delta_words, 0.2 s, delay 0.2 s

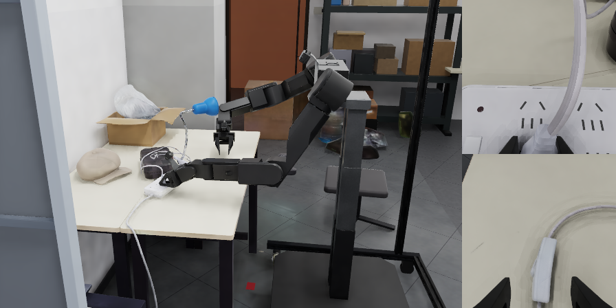R -32 726 2014, 1 65 -76, -100 0 -1, 39. L -279 757 1737, -81 49 33, 38 0 93, 23. Camera 802, 0 34 94, 100 0 0

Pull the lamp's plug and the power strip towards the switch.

R left 2 up 4 near 29 tipnear 1 cw 4 open 1 L right 12 near 2 tipaway 0 close 17
